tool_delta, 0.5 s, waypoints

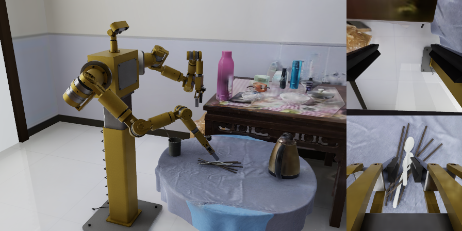R 249 862 1657, 57 81 14, 24 0 -97, 24. L 191 738 2237, 1 100 0, -33 0 -94, 91. Camera 920, 0 34 94, 100 0 0

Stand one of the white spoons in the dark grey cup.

R485502517500500500476
